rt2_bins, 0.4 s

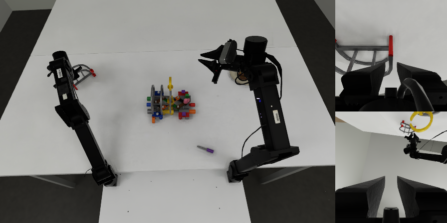R 348 -125 378, 48 85 -23, -87 42 -24, 21. L 519 554 65, 33 36 -87, -74 67 0, 23. Camera -170 9 908, 49 0 -87, -3 -100 -2

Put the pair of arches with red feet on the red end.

0 128 128 128 128 128 128 196 130 130 123 128 128 128 200
